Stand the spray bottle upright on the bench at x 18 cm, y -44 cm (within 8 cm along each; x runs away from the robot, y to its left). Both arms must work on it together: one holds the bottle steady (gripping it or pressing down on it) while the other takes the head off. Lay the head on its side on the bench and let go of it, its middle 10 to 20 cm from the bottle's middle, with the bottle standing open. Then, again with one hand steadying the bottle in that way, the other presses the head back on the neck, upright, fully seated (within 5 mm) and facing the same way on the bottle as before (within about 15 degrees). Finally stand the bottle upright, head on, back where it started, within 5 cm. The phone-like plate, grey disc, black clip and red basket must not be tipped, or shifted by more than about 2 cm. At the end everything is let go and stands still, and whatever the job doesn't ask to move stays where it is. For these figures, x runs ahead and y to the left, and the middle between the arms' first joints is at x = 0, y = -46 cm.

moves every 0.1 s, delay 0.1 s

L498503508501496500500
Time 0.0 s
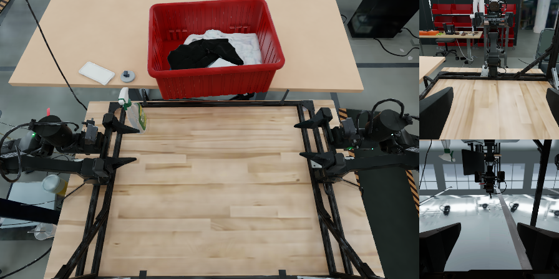C565 R561637316400501499501499400080 L450643315600509502502501400080

L493511530503484501500
L482521557506468502500
L467530576508456504500
L450535582509449506500
L437537574509448507500
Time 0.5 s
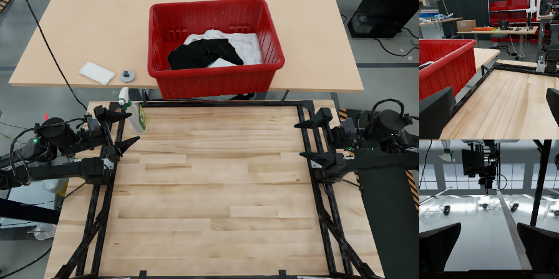C565 R561637316400501499501499400080 L441652338587510548547510412080

L433534558507452508500
L441528540505461507500
L461516521503476504500
L484506508501490502500
L497500501
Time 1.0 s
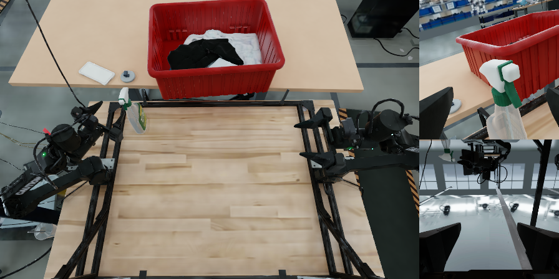C565 R561637316400501499501499400080 L415665360540510591588524459080

hold
hold
hold
hold
L501501502
L503504507498497498500
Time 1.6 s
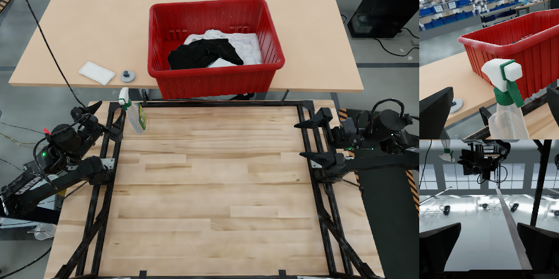C565 R561637316400501499501499400080 L415665360538510592589524460080

L508509514495493497500
L511514519494490495500
L512519522494487494500
L512525522494485494500
L510528520495484493500
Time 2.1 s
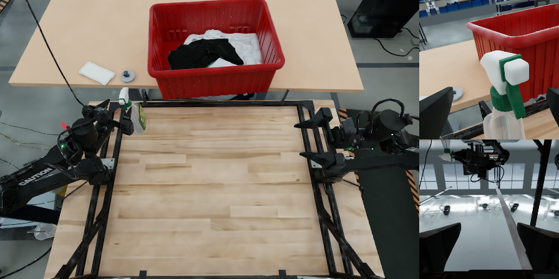C565 R561637316400501499501499400080 L419671369525516596595515473080

L507530517496484493500
L504530513498484494500
L501528509500486495500
L499524505501488495500
L498518503501491496500
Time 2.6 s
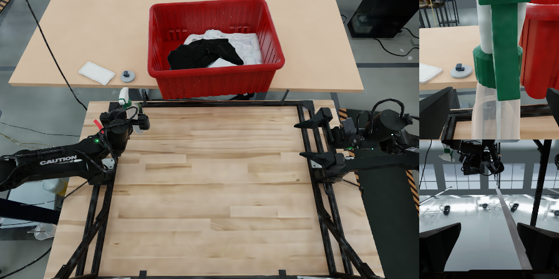C565 R561637316400501499501499400080 L422686376501519598600505498080

L499511501500494498500
L499505500
hold
hold
hold
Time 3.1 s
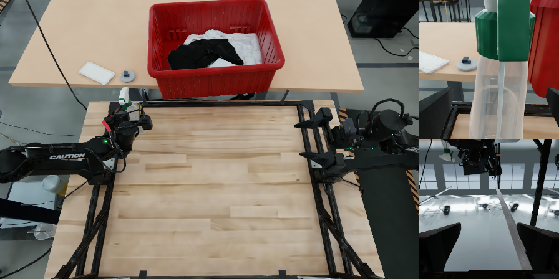C565 R561637316400501499501499400080 L422690376494519598600502505080

hold
L500500500500501500460
L500500500500501500460
L500500500500500500460
L500500500500500500460
L501500500500500500462
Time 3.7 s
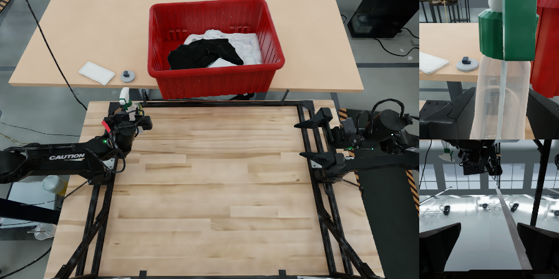C565 R561637316400501499501499400080 L422690376495519598600502505039

L500500500500500500462
L500500500500500500462
L500497500
L501493500
L500490500
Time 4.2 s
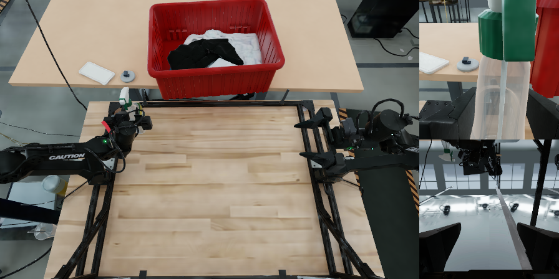C565 R561637316400501499501499400080 L422689376494519598600503505038

L500490500
L500494500
L500498500
hold
hold
